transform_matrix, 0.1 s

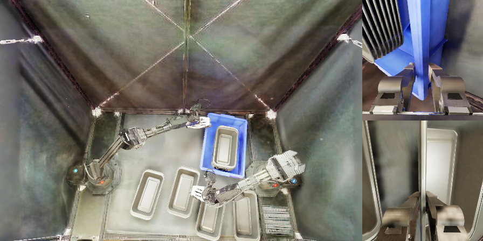R -102 -54 83, 15 49 -86, 21 84 51, 6. L 305 -147 77, 24 -63 -74, 16 77 -61, 16. Camera -237 15 1239, 44 0 -90, 2 -100 1
right matrix: -0.967 0.206 0.149 -0.102 0.253 0.836 0.486 -0.054 -0.024 0.508 -0.861 0.083; gripper: 0.006
left matrix: -0.957 0.165 0.237 0.305 -0.024 0.774 -0.633 -0.147 -0.288 -0.611 -0.737 0.077; gripper: 0.016

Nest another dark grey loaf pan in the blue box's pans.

right matrix: -0.966 0.213 0.146 -0.102 0.258 0.826 0.502 -0.052 -0.014 0.523 -0.852 0.086; gripper: 0.000
left matrix: -0.957 0.165 0.237 0.305 -0.023 0.774 -0.633 -0.147 -0.288 -0.611 -0.737 0.077; gripper: 0.000
